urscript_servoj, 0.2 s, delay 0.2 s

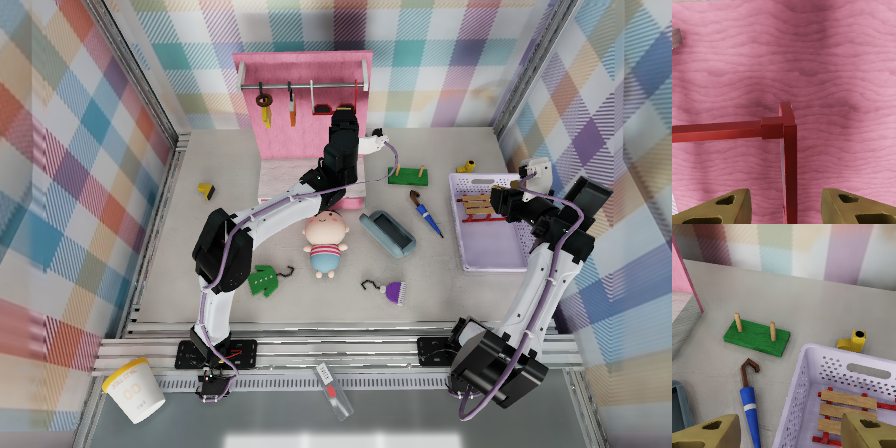R joints -36 59 63 -41 -45 -28, 294 -376 310, 87 23 -43, 25 -97 0, 39. L joints -45 116 97 20 -44 92, 495 -21 334, 100 -1 0, 0 2 -100, 27. Camera -161 1 954, 50 0 -87, -1 -100 -1
servoj([-0.6299, 1.0339, 1.1056, -0.7215, -0.7911, -0.4945]) # right
rq_move(149) # right
servoj([-0.7789, 2.0252, 1.6878, 0.3430, -0.7755, 1.6042]) # left
rq_move(180) # left

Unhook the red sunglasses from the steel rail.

rq_move(147) # right
servoj([-0.7658, 2.0732, 1.7532, 0.3466, -0.7755, 1.6018]) # left
rq_move(183) # left
